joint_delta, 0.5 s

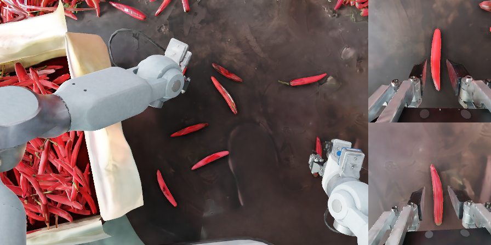R joints -98 43 13 97 67 -13 28, 228 -391 37, 41 -10 -90, -26 -96 -1, 38. L joints 5 -81 83 -59 -107 28 -29, 472 -34 31, 22 -13 -97, -51 -86 0, 30. Camera 167 -20 1242, 15 -2 -99, -11 -99 0

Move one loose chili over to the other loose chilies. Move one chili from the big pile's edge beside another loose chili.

R499504494483493510489499 L505496503510504498506499
